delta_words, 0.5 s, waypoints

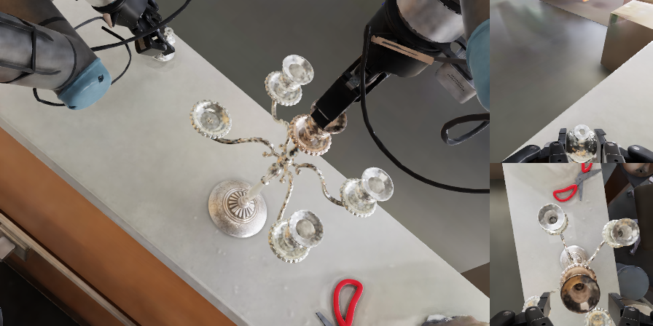R 312 501 372, 0 100 0, -69 0 -72, 68. L 156 802 650, 69 71 13, 19 0 -98, 34. Camera 847, 32 83 45, 93 -36 0

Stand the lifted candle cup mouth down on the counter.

R right 0 close 1 L down 12 tipaway 0 open 28
